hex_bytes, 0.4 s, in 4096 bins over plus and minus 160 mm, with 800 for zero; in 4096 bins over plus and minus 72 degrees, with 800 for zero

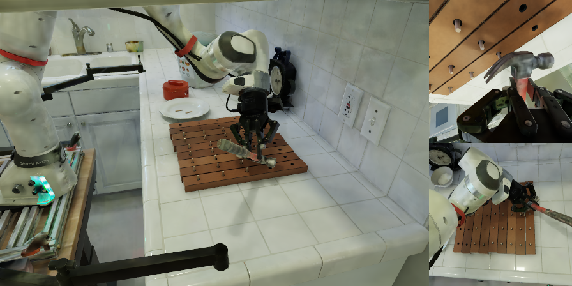R 105 412 619, -3 74 -67, 90 -27 -34, 24. Camera 500, 0 52 86, 100 0 0

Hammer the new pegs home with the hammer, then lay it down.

69391196A85988C902FFA
